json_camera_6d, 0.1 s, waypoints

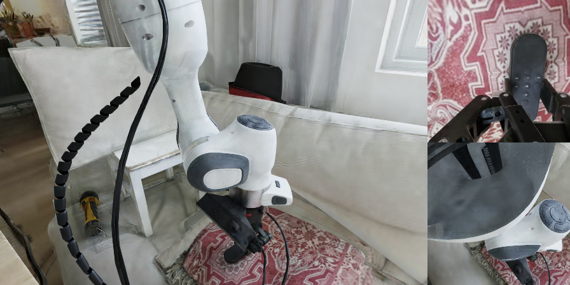R 76 260 610, 0 87 50, -64 -38 67, 37. Camera 668, -8 -89 -46
{"arm": {"position": [0.076, 0.260, 0.610], "rotation": [-0.768, 0.317, -0.557, -0.641, -0.381, 0.667], "gripper": 0.037}}

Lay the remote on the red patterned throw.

{"arm": {"position": [0.089, 0.256, 0.609], "rotation": [-0.749, 0.357, -0.559, -0.663, -0.373, 0.650], "gripper": 0.000}}
